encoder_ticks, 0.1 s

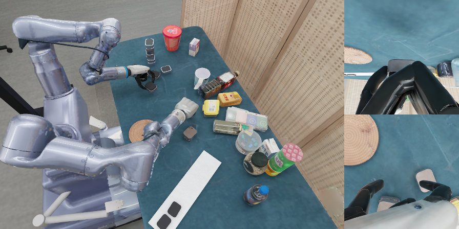R joints 61 -82 23 -84 -42 21 -35, 449 -30 103, -18 28 -94, 78 62 4, 61, tips 8 88 128, -2 138 145, -13 80 91, -31 83 85, -46 81 73. L joints -100 -102 19 -118 -35 97 -45, 358 191 88, 36 -59 -73, 85 52 0, 46, tips 13 93 120, 31 132 139, 33 73 86, 42 80 64, 58 79 56. Camera 252 -503 907, 17 50 -85, 95 -32 0
2742,1117,2313,1094,1567,2283,1645,61,8,88,128,-2,138,145,-13,80,91,-31,83,85,-46,81,73,911,884,2260,701,1644,3148,1532,46,13,93,120,31,132,139,33,73,86,42,80,64,58,79,56

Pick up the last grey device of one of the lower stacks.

2778,1105,2288,1109,1583,2305,1618,70,8,88,127,-2,137,145,-13,80,91,-31,83,85,-46,81,73,970,884,2352,669,1724,3169,1473,26,13,93,120,31,131,139,33,73,86,42,80,64,58,79,56
